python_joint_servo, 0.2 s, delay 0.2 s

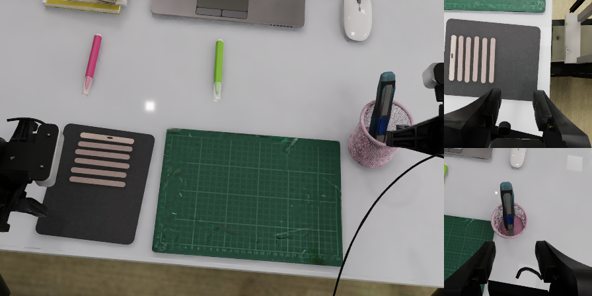R joints -5 80 -63 9 42 -12, 353 -287 186, 51 7 -85, 13 -99 -1, 49. L joints 7 98 -59 -20 67 108, 266 255 82, -3 -35 -94, -100 5 2, 39. Camera -2 6 853, 42 -1 -91, 5 -100 4
right.servo_j([-0.084, 1.397, -1.099, 0.155, 0.737, -0.204])
right.gripper.move(0.049)
left.servo_j([0.130, 1.711, -1.033, -0.355, 1.169, 1.876])
left.gripper.move(0.039)

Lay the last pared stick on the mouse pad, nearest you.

finish()
